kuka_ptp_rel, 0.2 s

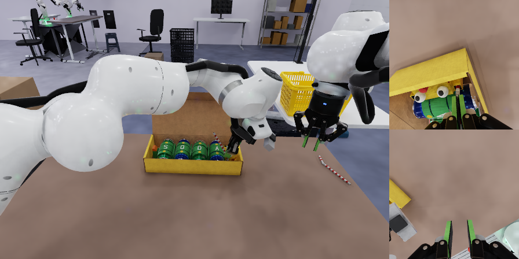R joints -3 -23 12 -136 6 112 43, 415 -335 216, -1 0 -100, -58 -82 0, 28. L joints -39 48 -18 -62 31 102 45, 530 -115 80, 17 25 -96, -97 23 -11, 6. Camera -113 2 595, 84 1 -54, 2 -100 1

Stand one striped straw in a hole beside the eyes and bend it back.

R: GRIP(27.0)
L: PTP_REL {A1 0.00, A2 -0.17, A3 -0.01, A4 -0.08, A5 -0.07, A6 -0.07, A7 0.05}
L: GRIP(0.5)
